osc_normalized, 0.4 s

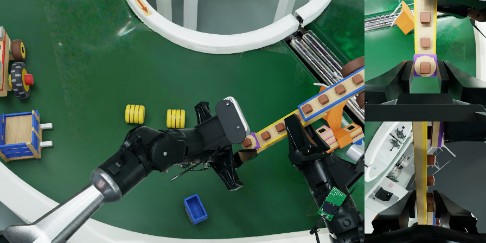R 421 -102 239, 86 51 6, -36 53 76, 27. L 377 -28 195, 43 -65 -62, -85 -52 -5, 31. Camera 10 22 1019, 42 9 -90, 20 -98 0

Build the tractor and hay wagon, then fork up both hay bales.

[-0.041, 0.062, 0.059, 0.035, -0.020, 0.036, 1.00, -0.004, -0.009, -0.035, 0.035, 0.047, -0.001, 1.00]
